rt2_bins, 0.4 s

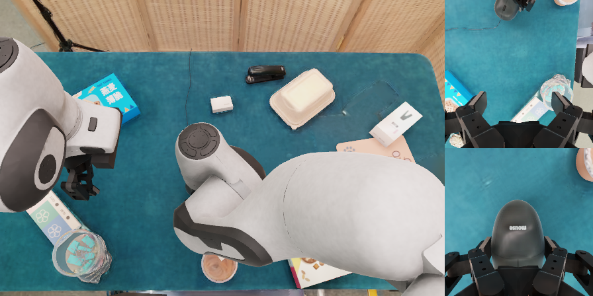R 343 48 69, -1 0 -100, -87 49 1, 64. L 324 245 290, -3 -1 -100, -100 -1 3, 85. Camera 148 4 886, 36 1 -93, 4 -100 1

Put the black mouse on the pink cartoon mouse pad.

0 132 99 133 128 128 128 182 128 128 128 128 128 128 0
